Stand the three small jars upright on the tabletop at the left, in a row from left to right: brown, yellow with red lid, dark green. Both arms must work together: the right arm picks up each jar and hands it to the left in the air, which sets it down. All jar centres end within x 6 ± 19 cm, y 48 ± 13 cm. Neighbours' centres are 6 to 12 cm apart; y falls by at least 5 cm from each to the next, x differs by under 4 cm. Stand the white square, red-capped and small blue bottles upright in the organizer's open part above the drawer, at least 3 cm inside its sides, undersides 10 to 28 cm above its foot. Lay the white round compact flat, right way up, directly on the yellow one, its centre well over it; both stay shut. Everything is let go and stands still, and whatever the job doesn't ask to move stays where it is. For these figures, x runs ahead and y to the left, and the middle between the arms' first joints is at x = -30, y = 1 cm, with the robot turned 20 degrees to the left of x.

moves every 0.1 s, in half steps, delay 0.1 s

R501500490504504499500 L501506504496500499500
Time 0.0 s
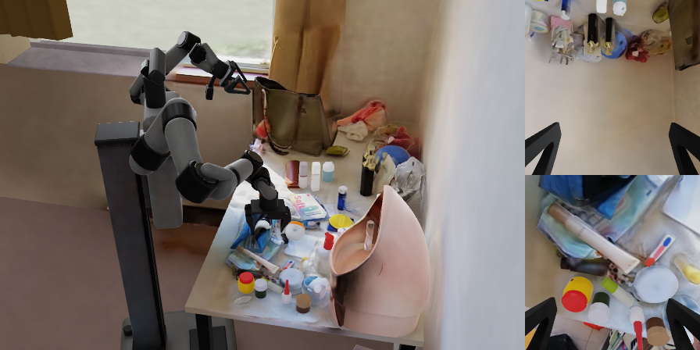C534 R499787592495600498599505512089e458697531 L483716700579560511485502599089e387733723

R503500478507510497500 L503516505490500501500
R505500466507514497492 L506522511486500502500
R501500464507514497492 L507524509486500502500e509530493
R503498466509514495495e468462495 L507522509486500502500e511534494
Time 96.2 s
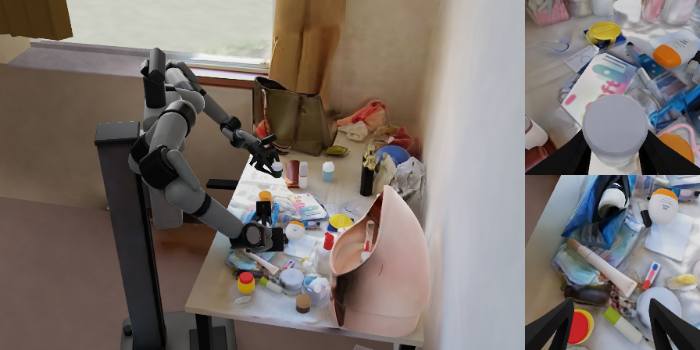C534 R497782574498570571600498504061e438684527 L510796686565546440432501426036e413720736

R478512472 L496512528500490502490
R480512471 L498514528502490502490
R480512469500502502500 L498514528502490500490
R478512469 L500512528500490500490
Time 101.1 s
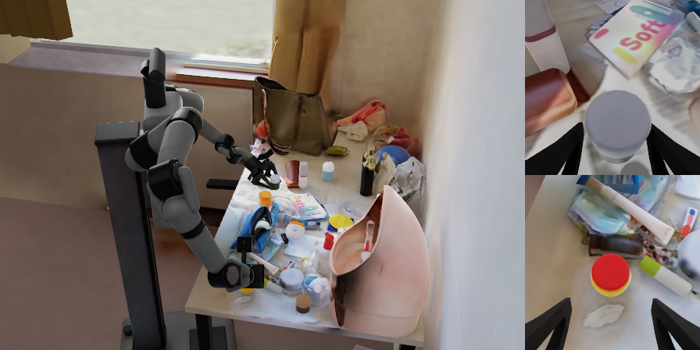C534 R484800557502571571600499498065e442692526 L509819700573547451444500417051e406741729

R501518518 L501496496
R499520522
R498522524
R500514516
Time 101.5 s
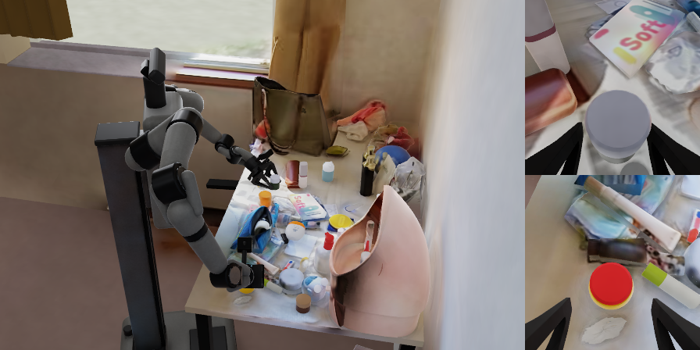C534 R484804562502570571600499498065e444695526 L509819700573547451444500417052e406741729

R499514518 L500494502
R501518518 L498490502
R500522524 L500486502
R499516520 L500488500
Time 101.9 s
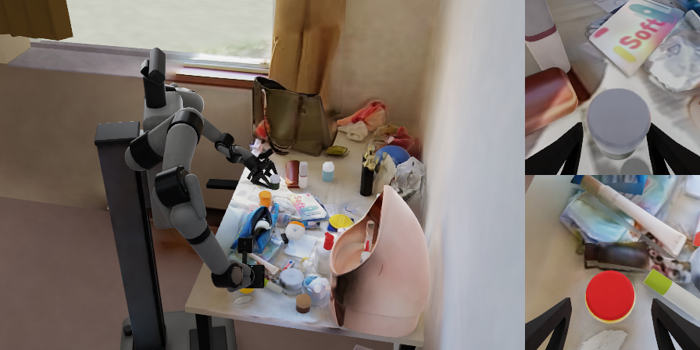C534 R484808565502570571600499498065e445697526 L508819700573548451444500417052e406740730

R498510514 L498482502
R499510510 L496474501
R500512512 L495468503
R501508508 L498476502
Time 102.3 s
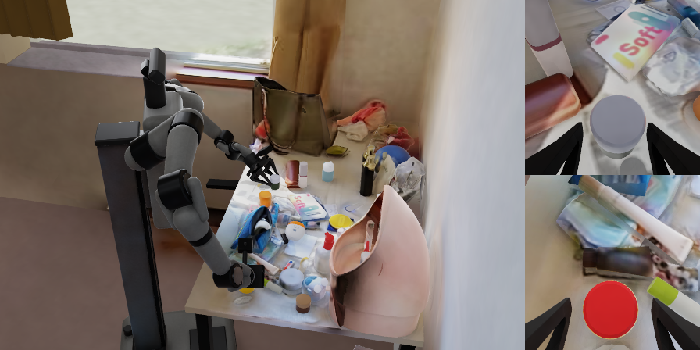C534 R484810568502570571600499498065e447699526 L508815701573547451444500417052e407735732

R499502504500500500492 L496480501
R500500498498500500492 L494474501
R500500498500500500484 L494468501
R502498498500500500484 L496478501
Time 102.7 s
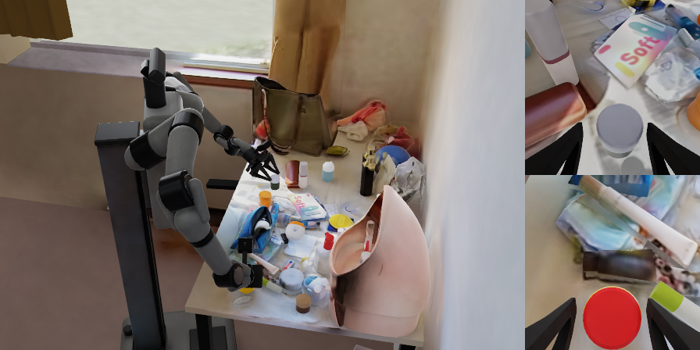C534 R484811569501570571600500499054e447700526 L507810702573547451444501417052e409728734

R502498498500502498484 L494480497
R502498498500500498484 L493476493
R502498498500500500492 L497474492498502500500
R500498500500500500492 L504478488500506500500
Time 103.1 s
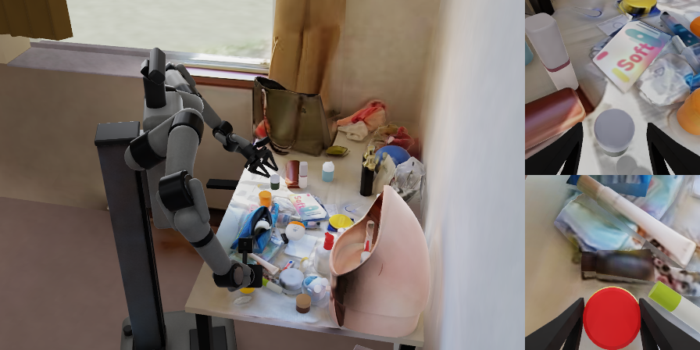C534 R484811569502570571600499498043e447700526 L506806701573547451444501417052e412722736

R500498500500500500492 L505480477498508500500
L504484472496510499500
R500488498 L506488475498510500500
R500476498 L506490473500510500500
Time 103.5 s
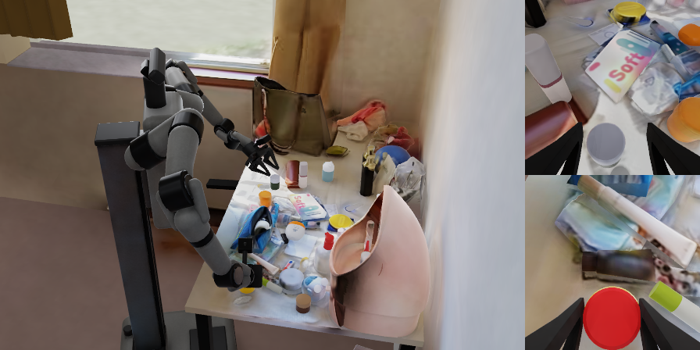C534 R484811569502570571600499498043e447700526 L507803698571547447440500420052e413719736

R498470500 L511484467498512498500
R506468503 L508486471498510498505
R505468505 L507490479498508498505
R505468505 L505490481498508500500
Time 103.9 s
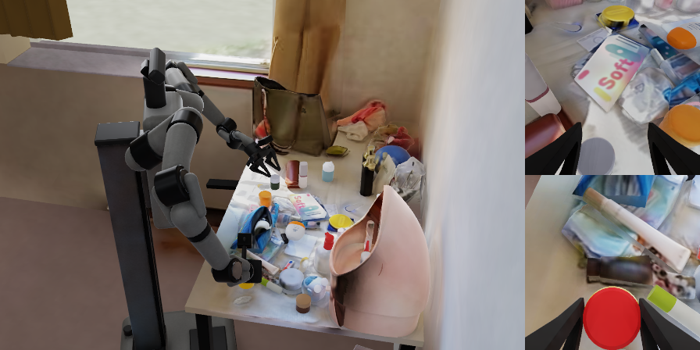C534 R484806569501570571600499499043e445696526 L507802694567547443435500424055e413720736

R504468503 L507490483500506498500
R504468503 L507490483500506498500
R503468505 L507490481498506498500
R503474505 L506492485
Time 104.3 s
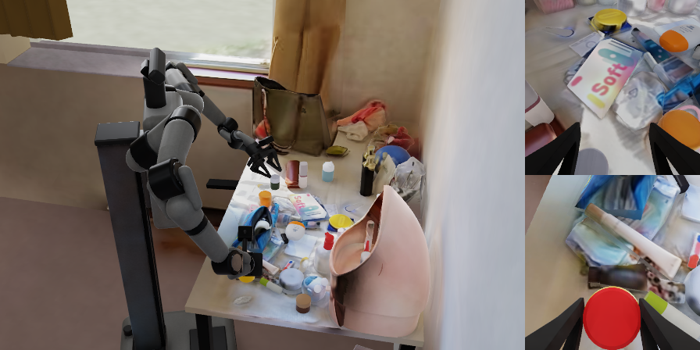C534 R484800570501570571600499499043e442691526 L508801692565547440432500426056e412721736

R507476509 L505490482498506498500
R508478515 L505490481500508500500
R511474520500498500490 L507490481500508498500
R510474518 L507488481498506498500
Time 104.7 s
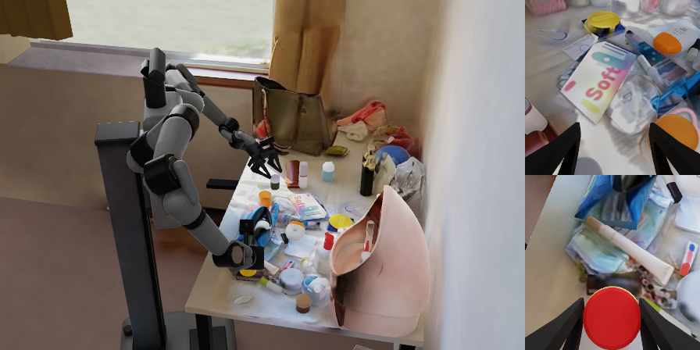C534 R485796572501570571600499499043e440688526 L508800689563547438430499429056e412722736

R510474516 L505490481498506498500
R512474516 L505490481498506500500
R508482513 L506490485
R508484515500498500490 L507490483500506498500
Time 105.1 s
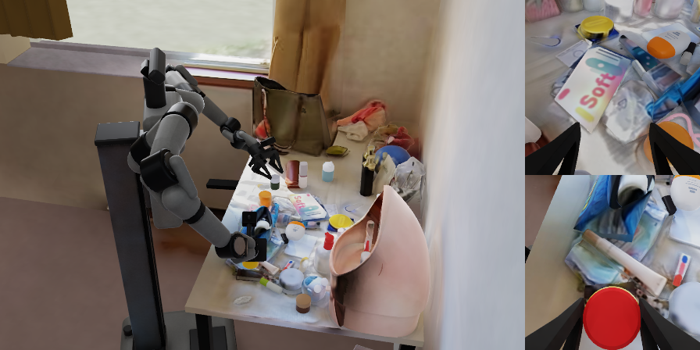C534 R487791576501570571600499500043e438686527 L509799687561546435428499431056e412724735

R510484518 L507490479500508498500
R515478522 L507488477498510498500
R515478522502498498490 L507486477498510498500
R513480520 L507488481498508498500
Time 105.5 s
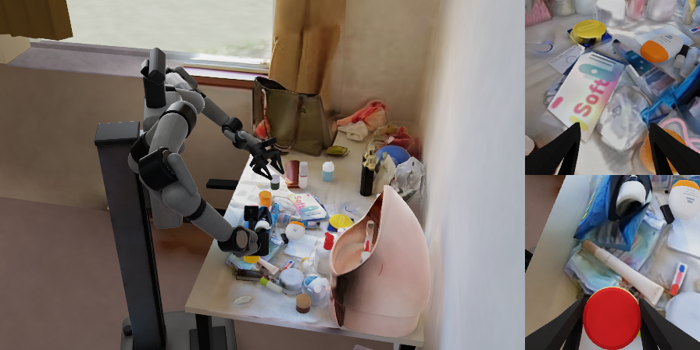C534 R488789579499570571600500501043e438685527 L510798684558546433424499434056e411725735

R515482520 L507488479498506498506
R517480525500498500490 L507488477500508498506
R518480527 L508486475500508498500
R518480527 L507486477498508498500
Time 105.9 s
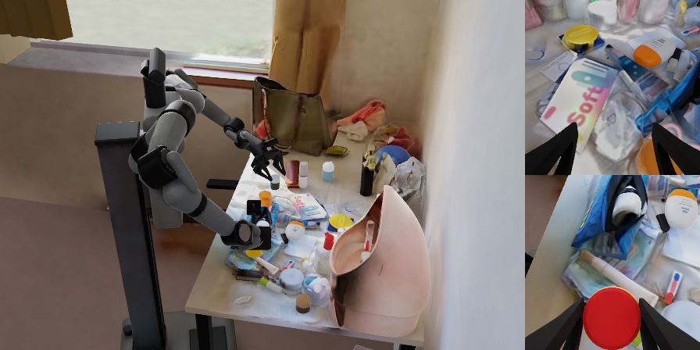C534 R490786582499571571600500501043e437684527 L510797680555546430422499438061e411728734

R514482526500496498490 L507488481498508498500
R515484524 L505490481498508498500
R516484527 L507488481500508498500
R518484531 L507490479500508500500
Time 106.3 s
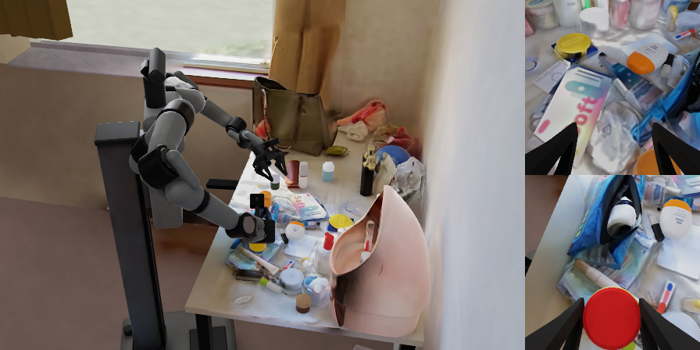C534 R492784586499571571600500502043e438684527 L511795678552545427419499441061e411730734

R517482533502496500490 L506488475498508498500
R516484527 L503488476498506498500
R514488526 L502492476498508500500
R516490529 L503492476498510500500
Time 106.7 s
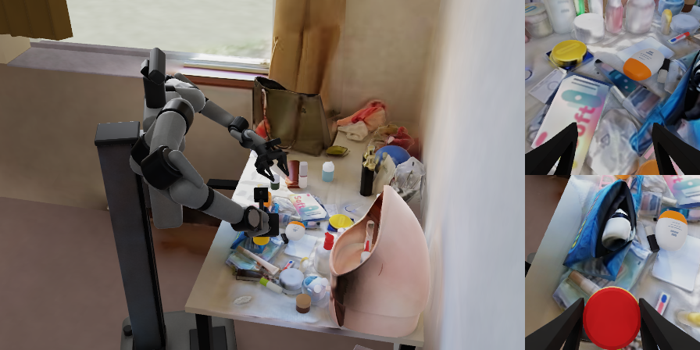C534 R495781591497571571600500503043e439685527 L512794674549545425416500445061e412732733

R517488533500496498490 L505490477498508500500
R519486535 L505492479498506500500
R516488529 L503494480500506500500
R516490529 L503494480500508500505
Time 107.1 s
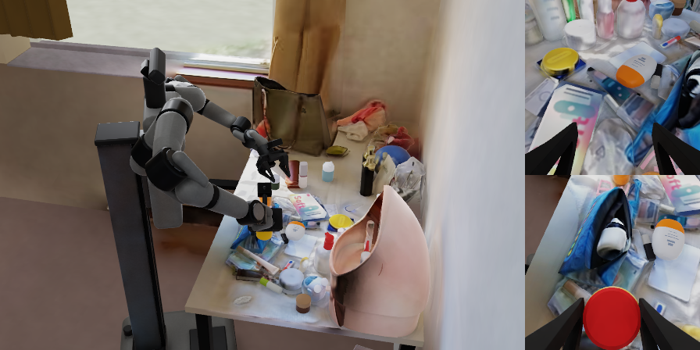C534 R497780596496571570600500505043e442686528 L513792671546544423414500449061e413734732

R518492529502498498490 L503492478498508500505
R519492533 L505490477498508500500
R519492533 L505492479498508500500
R518492527500498498490 L505492481498508498500
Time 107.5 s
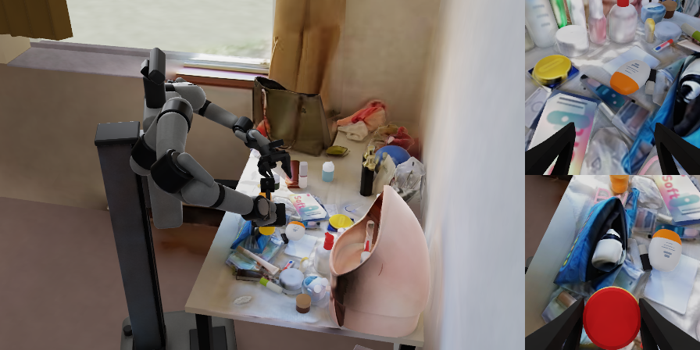C534 R500780601495571571600501506043e445688528 L514791667541544420411499454065e414737731

R520490531 L505492481500508498500
R519492533 L505496482500506500500
R517494533502498498490 L505494481500506500500
R520494531 L505494481500508500500
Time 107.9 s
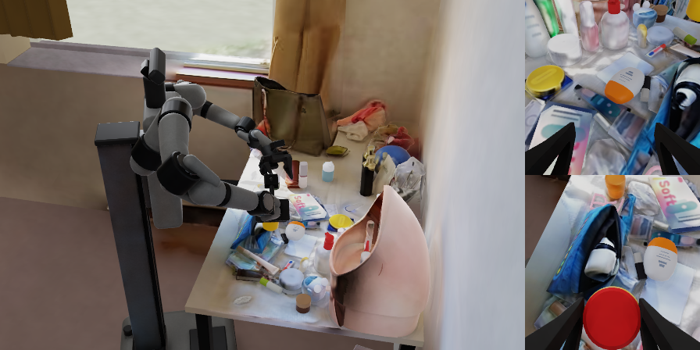C534 R502779606494571571600501508043e448690529 L514789663538543418409500458065e415739730

R518494527500498498490 L505496482500508500500
R519496525 L506494485498506500500
R520494527 L505496482498506502500
R522494530500498498490 L505496481500508502500
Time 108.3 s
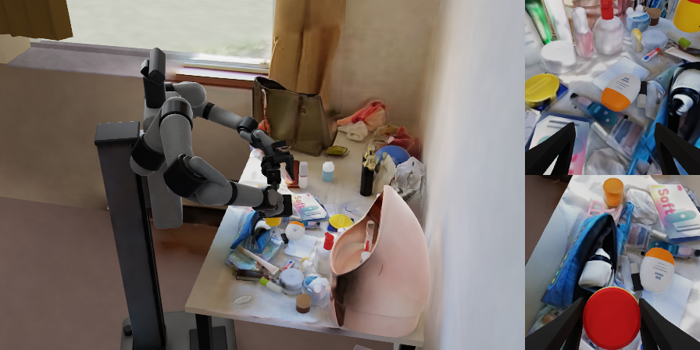C534 R504779611493571571600501509043e452692530 L515788660534542416407500462065e417740729

R522494531 L505494481500508500500
R518494527 L506492485500506498500
R518494527 L505496482500506500505
R521494525500498498490 L505498482500506502505
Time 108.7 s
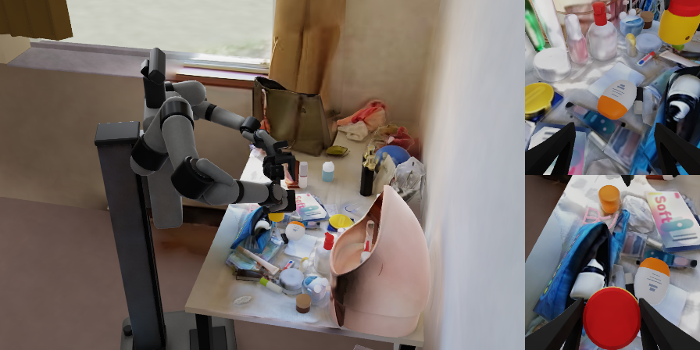C534 R507779616492571570599501511043e456694531 L516786657530542415406500467066e419742728

R522494530 L505494481498508500500
R520494531 L505492481500508500500
R516494527 L505494482500506500500
R519494525502498498490 L505494481500506500500
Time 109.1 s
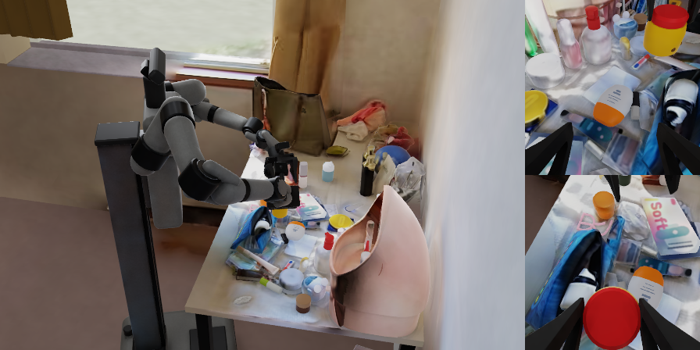C534 R510779621491571570599500512043e460696533 L516785654526542413404500471069e421743727

R520494527 L505494481498508500500
R520494529 L505494479498508500500
R513496532 L507494481500508500500
R516496527500498500490 L505494482500508500500
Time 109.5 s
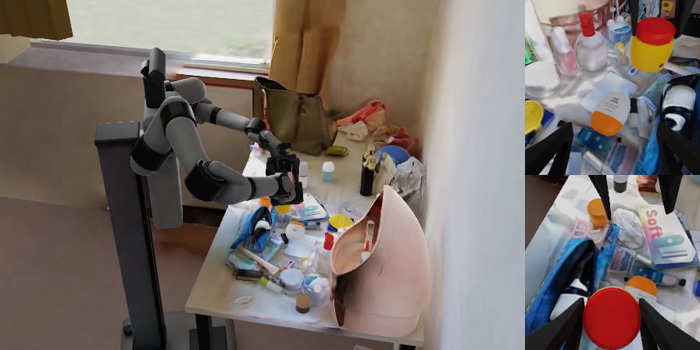C534 R513778626491570571599500513043e463699535 L517784650522541412403500476069e423745725

R517496525 L504496484
R515496522 L502496486500504500500
R511494522 L502498486500506500500
R511494520 L504496486
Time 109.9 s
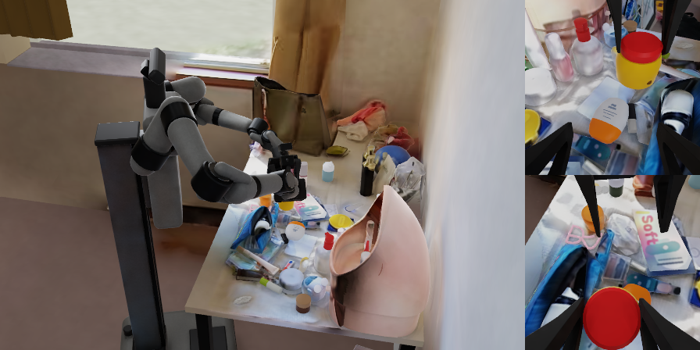C534 R515778630491571570599500513043e466700537 L518783648520541411402500478069e425746725

R512494516500498500490 L504498488500504500500
R510496516 L502498488
R510496514 L501498490500504500500
R510494514 L501498490
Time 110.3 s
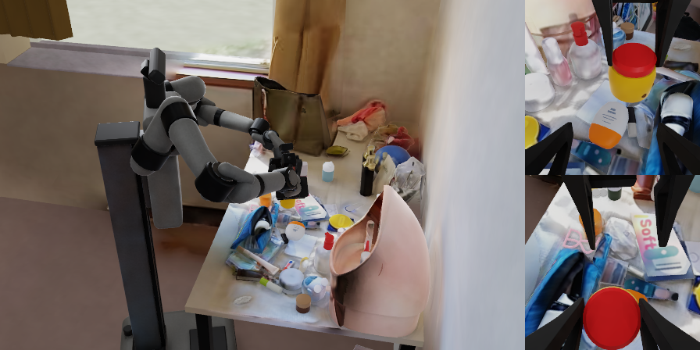C534 R516778633490571570599500514043e468702538 L518782646517541411402501481069e427746724

R510494514 L501500490500504500500
R507494509 L501502492
R507494509 L501500494500502502505
R509494509 L501500494500502500505
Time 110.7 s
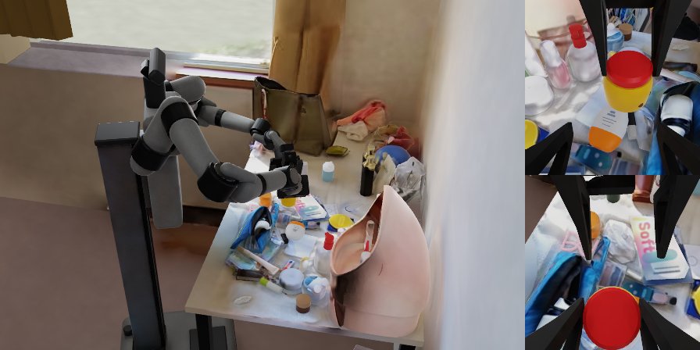C534 R517778634490571570599500515043e470703539 L519782645516541410402501483069e428747723

R508494513502498498490 L501500494
R508494513 L499500492500504500500
R508496511 L499500492
R508496511 L501498492
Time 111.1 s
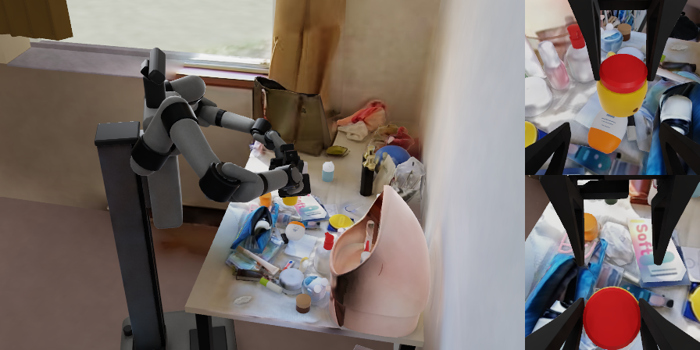C534 R518778636490570570599500515043e471703540 L519782645515541410401501484073e428747723

R506496513 L501498492
R506496511 L501500492
R507496509 L501500494500502500500
R507496505 L501500496
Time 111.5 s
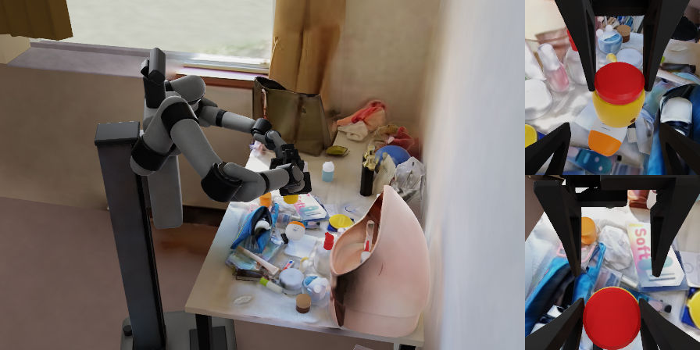C534 R519778638490570571599499515043e472704541 L519781644515541410401501484073e429747723

R504498503 L499502496
R502498502 L501502496
R504498503 L501502496
R504498503
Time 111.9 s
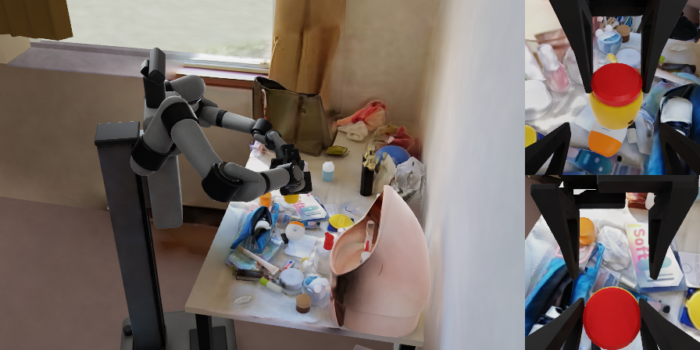C534 R519777638490570571599499515043e472704542 L519781644514541410401501485073e429747722

hold
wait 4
L502504488
L503510478
L503508480
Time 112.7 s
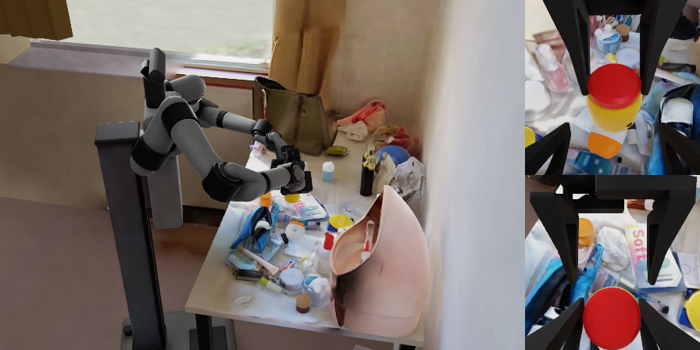C534 R520777638490570571599499515043e472704542 L519782642514541410401501486073e429748722

L507508481
L511510481
L510512473
L509506479
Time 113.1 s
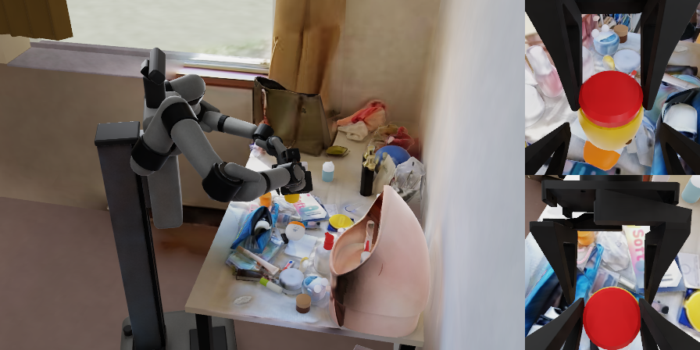C534 R520777638490570571599499515043e472704542 L519785638513541410401500486073e431750719

L509506481
L509508481
L506506487502498498492
L505500497500498498492
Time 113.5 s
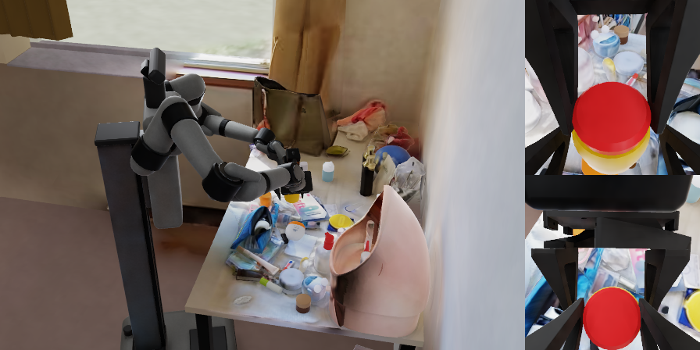C534 R520777638490570571599499515043e472704542 L520786634513541410401501486073e433752717

L508496503500498498484
L506496503500498498484
L506496503500498498484
L504496501500498498484
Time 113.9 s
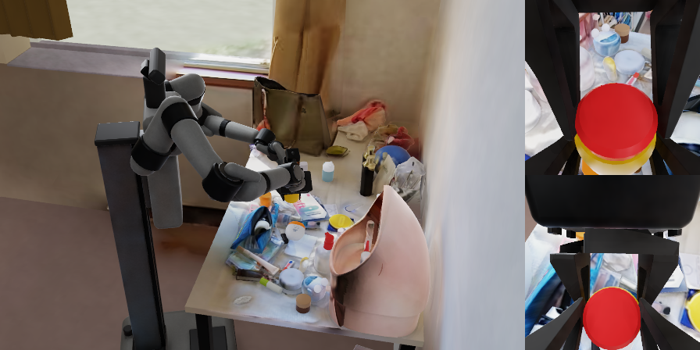C534 R519777638489570571599500516043e472704542 L520787633513542410401501486051e433753717

L504498501500498500492
L504498503500498500492
R502498498500500500519 L502498502500500500492
R500498498500500500519
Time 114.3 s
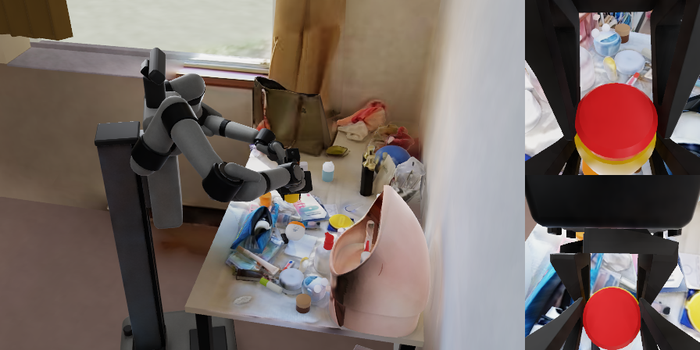C534 R519777638489570571599500516045e472704542 L520787633513542410401501486050e433753717

R501490490500500500515
R500484484
R502478476
R498482486
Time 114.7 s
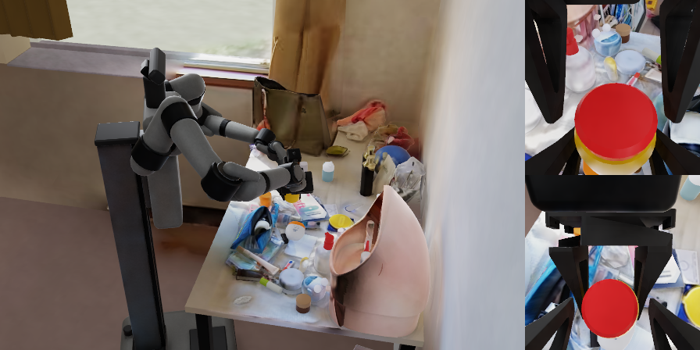C534 R520777637490570570599499515060e472703541 L521787634513542410401501486050e433752717

R496484487 L499500506
R494482483 L498500512
R498478475 L497500518
R500478474 L495498519
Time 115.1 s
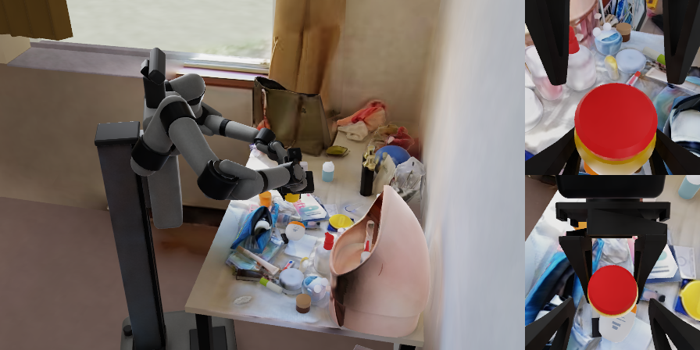C534 R521774633490570570599500515060e470701539 L521787634513542410401501486050e433752717

R497480477500500500500 L492498515
R495490477 L491500519498500500490
R496498473500502502500 L490502525498498502490
R492504471 L490504529498496502490
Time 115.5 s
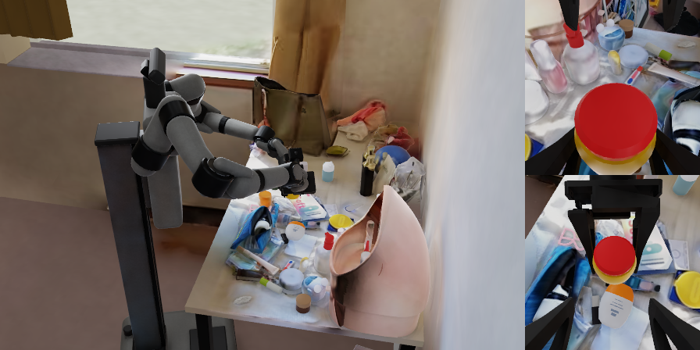C534 R522771628492571570599499513060e466698537 L521787639515543411401501484050e432751719

R492506469502502502500 L490500525e477502507
R492504473502502502500 L491500523498498500490e479504505
R490510472500504502500 L487502520498496500490
R488512474 L485504520496496499490
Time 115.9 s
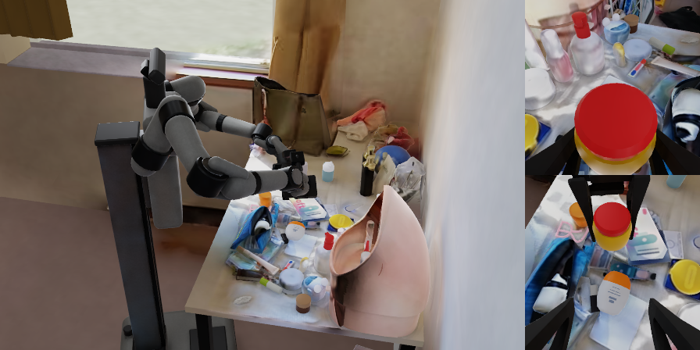C534 R523770622494571570599497511060e464696535 L521787645518543412402501481050e429750720

R488512472501502504500 L490504525496492499490
R490512470501504504500 L492502527498492500490
R490514470 L491502523498492500490
R490514470500504502500 L493502523498492500490
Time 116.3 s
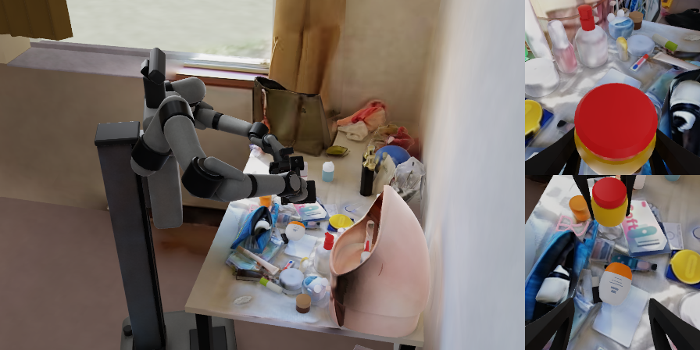C534 R522772617496570571600498508060e461695533 L519788650522543412403501476050e424749723

R490514470 L491504523498492500490
R492512469500504502500 L490504525498492500490
R492514471 L492502525498490500490
R492514469500504502500 L493502523498492500490
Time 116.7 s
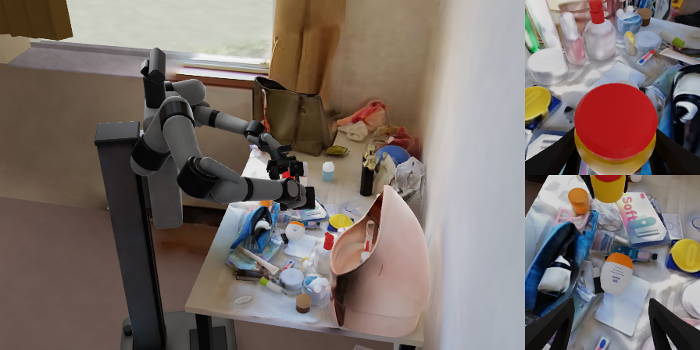C534 R522773612498570571600498505060e458694532 L519789656528543414405501469050e421747725

R491514468 L491502521498492500490
R492514469500504502500 L491502523498492500490
R493514467 L490504525498490500490
R491516466499504504500 L492504525498490500490
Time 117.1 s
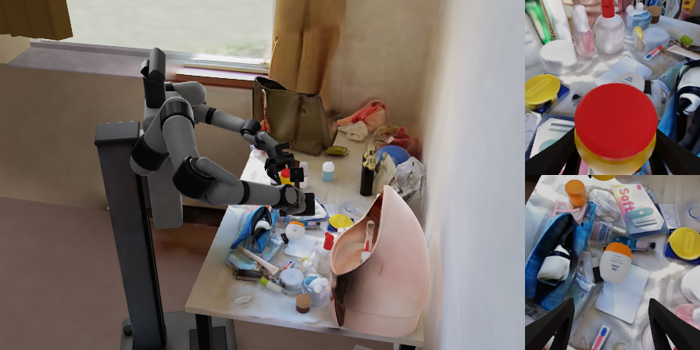C534 R522775606500570571600498502060e456693531 L518790661534543416407501463050e418745727

R492514471 L491504521498492500490
R490514470500504502500 L491502521498492500490
R490512470 L493502523498492500490
R489514468499504504500 L493502523498492500490
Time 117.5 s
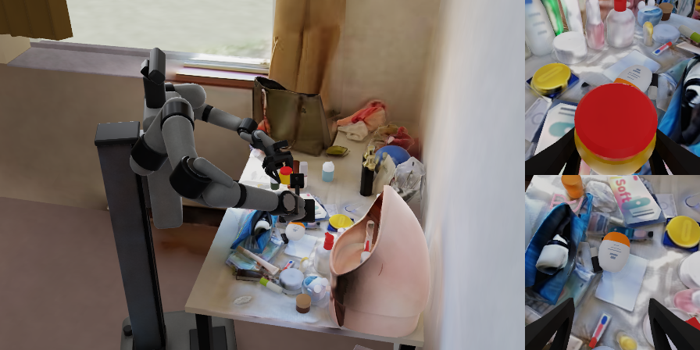C534 R522776601502570571600498500060e455693530 L517790666539543418409501458050e415743728

R491514468 L491504523498492500490
R490512472502502502500 L491504521498492500490e481496503
R490514470502504502500 L491504521498492500490e481496503
R491514468 L491504521498490500490
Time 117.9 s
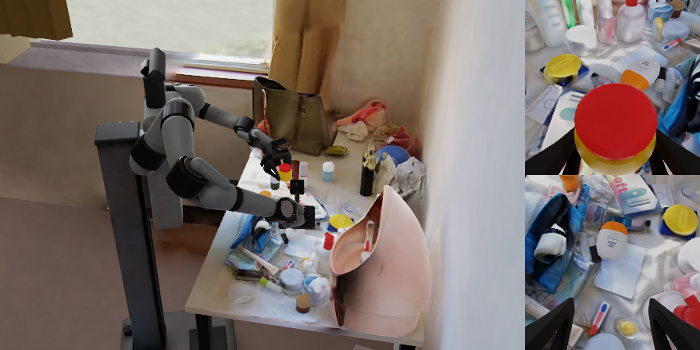C534 R522778595504570571600498497060e453692529 L517791672545543421413501451050e412741730

R491514468499504504500 L489504523498490500490
R490512470 L491504523498492500490
R490512472502502502500 L491504521498492500490
R488512472501504504500 L493504523498492500490
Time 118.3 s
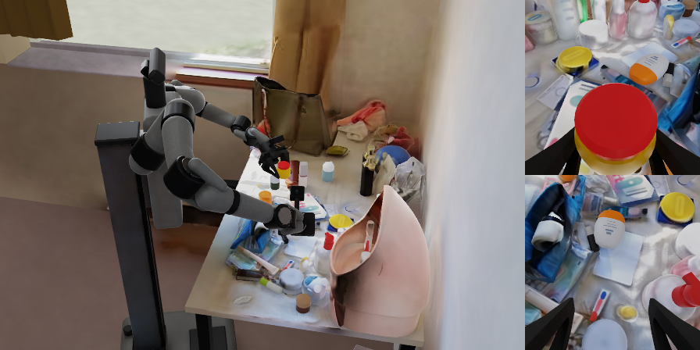C534 R522780589506570571600497494060e451692529 L516792677550542424416501445050e410738731

R488514470 L493504523498492500490
R490512470500504502500 L492504525498490500490
R491512468 L492508527498490500490
R492510473502504502500 L491508523500492500490
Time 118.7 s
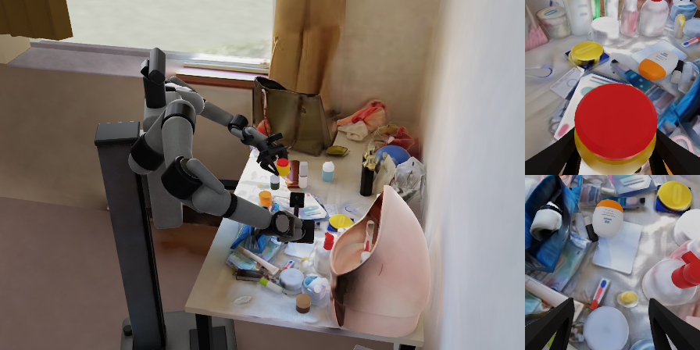C534 R522781584508571570600498491060e450692528 L515792682555542428420501440050e408735732

R492512471 L493506523498492500490
R492512473502504502500 L492506525498490500490
R490512470 L492506527498490500490
R492510471500504502500 L492512529500490502490
